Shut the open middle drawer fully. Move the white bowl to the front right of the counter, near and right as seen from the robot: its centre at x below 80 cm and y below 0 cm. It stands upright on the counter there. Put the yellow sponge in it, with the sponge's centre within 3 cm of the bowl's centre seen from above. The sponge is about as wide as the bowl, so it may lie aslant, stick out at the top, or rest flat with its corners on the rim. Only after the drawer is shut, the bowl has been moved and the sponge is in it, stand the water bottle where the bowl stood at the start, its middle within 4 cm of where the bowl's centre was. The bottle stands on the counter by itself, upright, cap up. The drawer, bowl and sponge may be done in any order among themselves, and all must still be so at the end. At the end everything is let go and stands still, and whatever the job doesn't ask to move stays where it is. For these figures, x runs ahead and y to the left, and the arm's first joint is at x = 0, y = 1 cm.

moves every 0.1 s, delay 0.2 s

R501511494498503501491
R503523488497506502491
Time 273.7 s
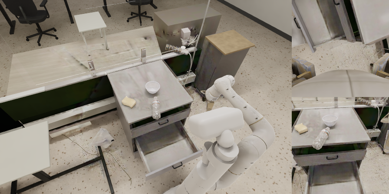C549 R609748448478596518504519402170e647707347

R505529483496507503479
R505530481496507503483
R505531481496508502491
R504518488498505501500
R504518489498505502483
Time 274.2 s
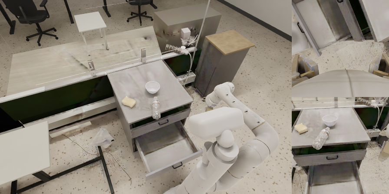C549 R610762441476596514491513401146e648707341

R503526485497506503483
R505532481495508503490
R503520487497505502500
R504520488497505501483
R503527485497507502483
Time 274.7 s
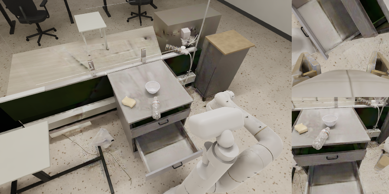C549 R612774434473596512481507402130e648707334

R505532482496508503490
R504520487497505502500
R504520487497505502483
R502527485497507503483
R505532482496508503491
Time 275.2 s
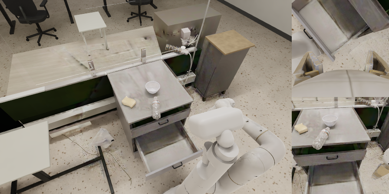C549 R613786428470595510470500404106e648706330

R503521487497505501500
R504521487497505501483
R503527485496507503483
R505532482495508503490
R503522488497505502500
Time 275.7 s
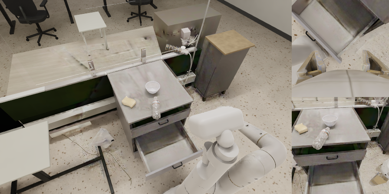C549 R615800420467594508459493409082e647706327

R503522487497505502483
R503528485496507503483
R505533482495508503490
R503523488497505502500
R503523487496505502483
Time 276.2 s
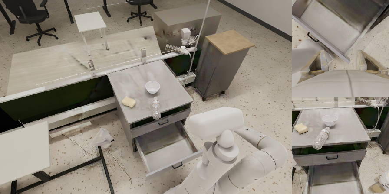C549 R616814413463593506449486415064e648707326

R503528484496507502483
R505533481495508503491
R503522487497505502500
R503523487496505502485
R502528485496507503485
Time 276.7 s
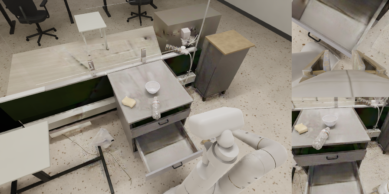C549 R618826406460592505442479422048e649707328

R504534481495508503491
R503523487496505502500
R502523487496505502490
R501529486497506502490
R502534482496506503495
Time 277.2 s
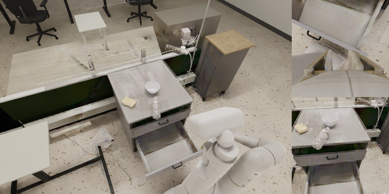C549 R619838400457590505434472430029e651709333

R501523487497504502500
R500524488496504502489
R498530488497505502489
R497536485496505502493
R498524488497503502500
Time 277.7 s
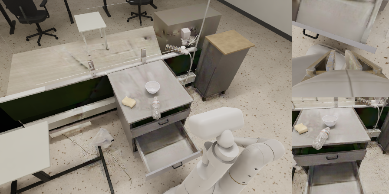C549 R620853394454589505429467438015e655713341

R495524491498502502487
R493531492498503501487
R490537489497502501500
R493525492
R491524494
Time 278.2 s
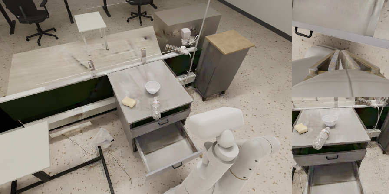C549 R617868390453588505426464443000e661720353

R488530497
R486532494
R486525501
R485520509
R486511518
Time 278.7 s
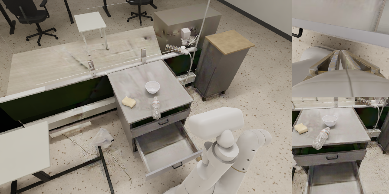C549 R612881390452588504426463443000e663729369

R488505521
R488501527501500501500
R484499536503501502500
R482499540505501503500
R482499539505501504500
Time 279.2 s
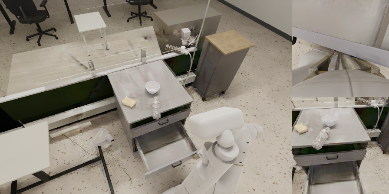C549 R607884400452587504427462443000e661733381

R484500537505501504500
R490500524503501503500
R489500524503501503500
R487500528504501503500
R484500535505501504500
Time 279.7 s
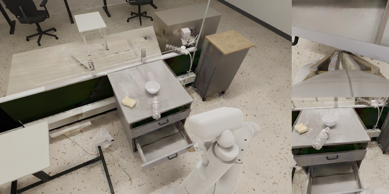C549 R600883415447584511428462442000e661738386

R488498528504501503500
R487498529504501503500
R486500529503501503500
R484501533504501503500
R488499527504500502500
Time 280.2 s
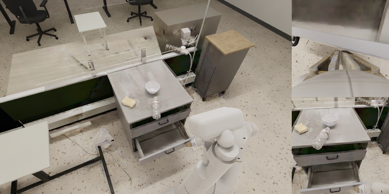C549 R595884429443581516429462441000e662742390

R488498528504500503500
R486500530504501503500
R484500535504502504500
R487498527503501503500
R488498526504500503500
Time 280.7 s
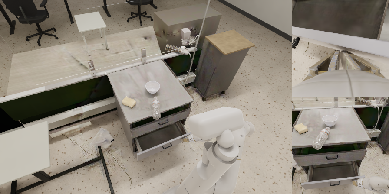C549 R588883445439576523430462439000e662748396

R488500524503500503500
R488501524503501503500
R489499523503501502500
R492499517
R493499513502500501500
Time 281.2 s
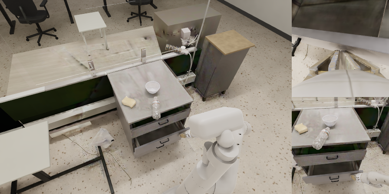C549 R584883455437573526431462438000e662753400

R494500511
R495500511502501502500
R495499510
R496499508
R497499508
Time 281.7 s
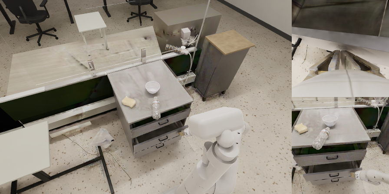C549 R582883459435571528431462438000e661756402

R496499508
R496499508501500501500
R497499508
R497499506
R498499503
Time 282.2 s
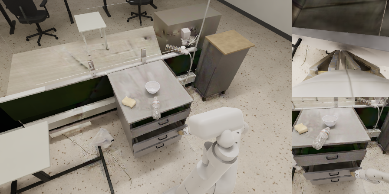C549 R581883462435570529432462438000e661757403

R499499502
R499499502
R499499502
R499499503
R499499502
R499499502
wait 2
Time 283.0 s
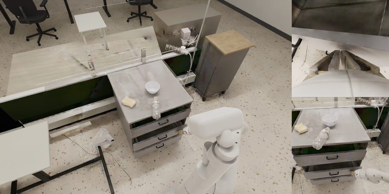C549 R580883463435570529432462437000e661757404

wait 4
R498500504
R496500508
R496500509
R498500504
R500501502
R500502501
R499502503
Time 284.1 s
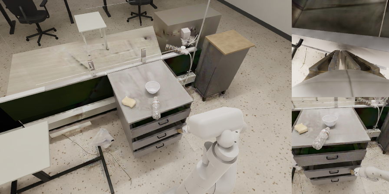C549 R579883466435570529432463437000e659757405

R499501504
R499501503
R500501503
R500501503
R500500503
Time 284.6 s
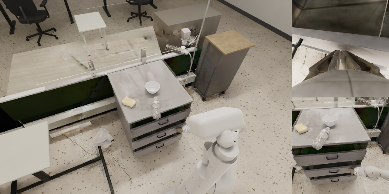C549 R578883467435570529432462437000e658757406

R500500503
R500499503
R500499503
R500499503
R500499503
R500499503
R500499503
R500499503
R500499503
R500499503
R500499503
R502489496
R503478490
R506464480
R510457472
R510450473501499498514
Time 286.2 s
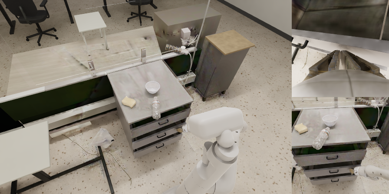C549 R578875464434570529432462437000e658750401

R508447476502497497506
R504443485505493495500
R503442492506490492500
R499442499507487490505
R497441504508486489506
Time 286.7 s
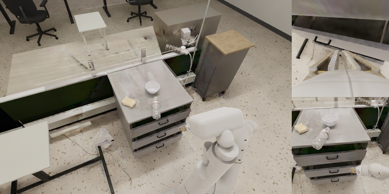C549 R580849455437572527436470430004e655730382

R496440506509486489507
R496441506509486490505
R496441505508486490506
R496442506508487489505
R496442506509486489507
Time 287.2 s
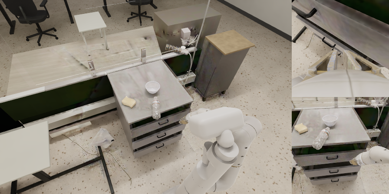C549 R578819457445580522453492412012e646715369

R496442505508486490505
R496443506508487490507
R494444506508486490505
R491447508508486490508
R489450510508487490506
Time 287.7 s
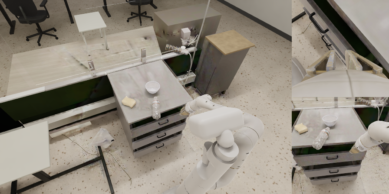C549 R575790460455587521478512403022e642710364

R484455513508486489509
R479458516508486490506
R472465520507486490509
R468471523506486489507
R466483522505488491510
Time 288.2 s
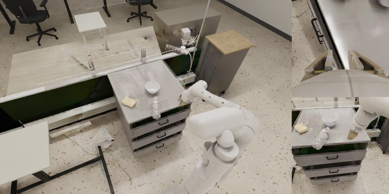C549 R566766468466591526506529405035e636709371

R468493521504491493507
R473497520503493493500
R483500513502495496500
R482502513501495496507
R479501518502495495507
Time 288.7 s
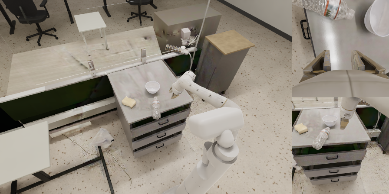C549 R550759478472592528525535410044e624712385

R470503520503494494500
R482504513502496495500
R482504513501496496507
R483502516502496495507
R480504515501496495500
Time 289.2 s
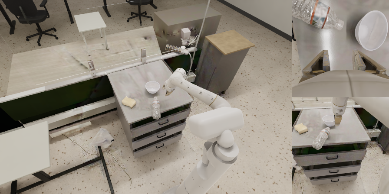C549 R540757487476592531536538415053e613714394

R484504512501496496500
R490504509501498497500
R493504506500499497500
R495503506500498498500
R495504506500498498500e488499501
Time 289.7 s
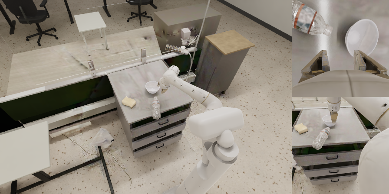C549 R531757492479592532543539418056e604717400

R497504505e488498500
R497503502500500498500
R499502502500499498500
R499503503
R499503504500500498500
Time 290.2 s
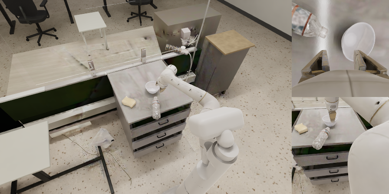C549 R528757494479592533546539420056e599717401

R499503503
R501504502
R503504501
R504503501e497497497
R504503500
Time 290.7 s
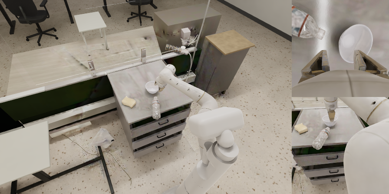C549 R527757496480592533546539420056e597718402

R503502499
R503501500
R503501500
hold
hold
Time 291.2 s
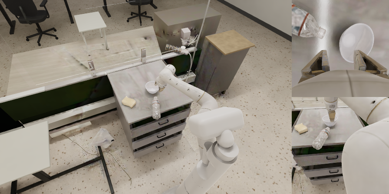C549 R528757496481592533546538420056e597717402

hold
hold
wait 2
R497510504
R495520507500499499500
R495527508
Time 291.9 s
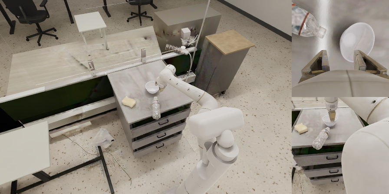C549 R527758496480592533546539420056e596717402

R496524508
R497520507
R498515505
R499513504
R499511504
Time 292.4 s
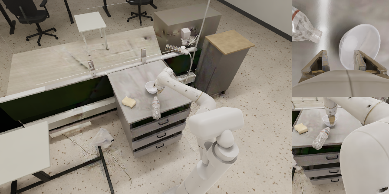C549 R525768499481592533547538421056e595719404

R499510503
R499509502
R500507503
R500507503500499500500
R500507503
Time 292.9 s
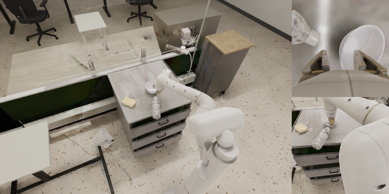C549 R524771500481593533547538421056e595720405

R500507502
R500506501
R500504501499500499460
R501502501499500499460
R500502501500500500460
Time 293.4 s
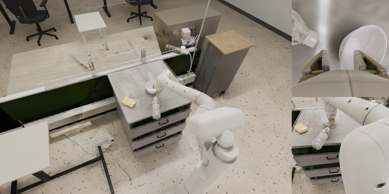C549 R524773501480593532548538421044e594720406

R500502500500500500477
R500501500500501500492
R501501500500501500494
R501501500500500499494
R501501500500500499494
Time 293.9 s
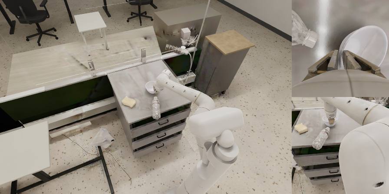C549 R523774501480593533548538421007e594720406

hold
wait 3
R500489500
R501478500
R509469496500501502494
R520467491500503502494
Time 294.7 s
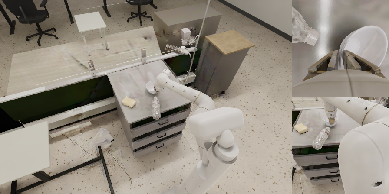C549 R524770501482593532548536420007e595720405

R530474489501504502494
R534484487501504502494
R535490486501504501494
R521491492502503501494
R521493491501503501494
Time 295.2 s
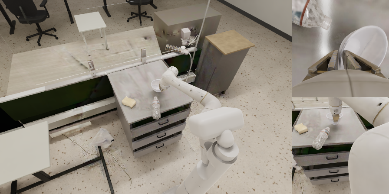C549 R538763495484593532543536417007e603716399

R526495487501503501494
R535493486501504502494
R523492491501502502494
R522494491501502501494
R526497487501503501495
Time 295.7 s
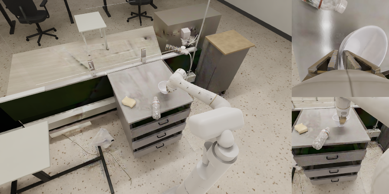C549 R551762490485593534538537415006e614712391

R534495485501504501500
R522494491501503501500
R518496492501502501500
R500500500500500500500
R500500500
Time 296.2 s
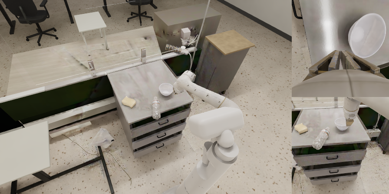C549 R563762484487593534534537413000e622710384

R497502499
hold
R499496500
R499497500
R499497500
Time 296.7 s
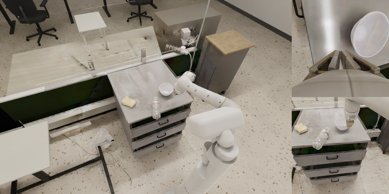C549 R563763484488593534534536413000e623710384

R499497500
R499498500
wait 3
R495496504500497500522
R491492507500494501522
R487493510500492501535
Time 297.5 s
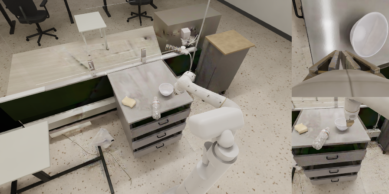C549 R562761485486593535536537414006e622710384

R486495512501492500522
R486508513500494500529
R488519513500496500519
R494517509500498499510
R498516506
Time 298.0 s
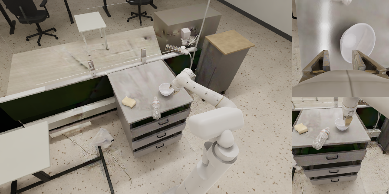C549 R555761490480592534545539420058e619711388

R497517506
R498518505
R498515504
R499512504
R499511503
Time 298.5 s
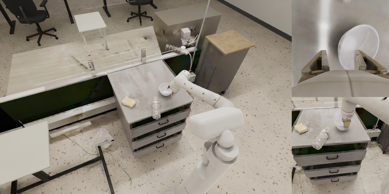C549 R554767493480592534546539420059e617713391

R500510503
R500509502
R500508502
R500508502
R499508502
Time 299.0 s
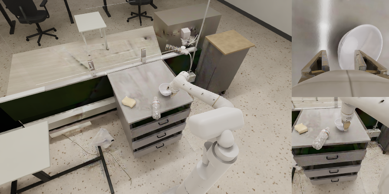C549 R553771494480592534546539420059e617713392

R500507501
R500505501499500500460
R501503501499500500460
R501502500500500500460
R501502500500500499474
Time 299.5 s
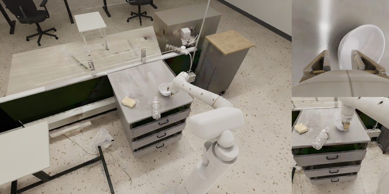C549 R553772495480592533546539420026e616714393

R501502500500500499489
R500501500500500500494
R500501500500500500494
R500501500500500500494
hold
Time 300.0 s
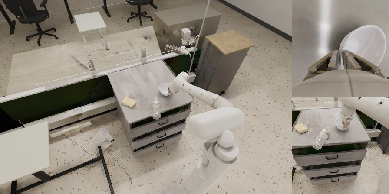C549 R553773495480592534546539420007e616713392

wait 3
R500491500
R501482500499501499494
R507477495499502500494
R514479488500504500494
R523483483501506500494
R527489481501506500494
R518493487500503501494
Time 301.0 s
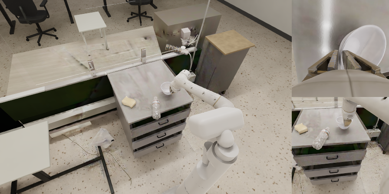C549 R559766490484593533542537417007e618712389

R515494489501503501494
R515497488501503500494
R516496489501503500494
R512496491501503501494
R506496495
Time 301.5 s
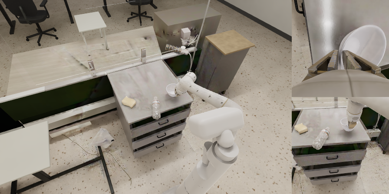C549 R567765484486593534536536414007e625710382

R506497496
R505500496500501500494
R506500496
R504499497
R504499497501501501494
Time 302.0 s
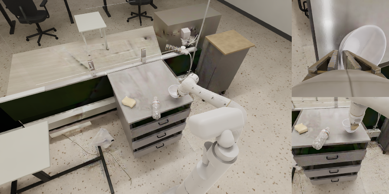C549 R570766481487593534534536413007e628709379

R504499497
R504499497501501500494
R504499497
R502498498
R501496500
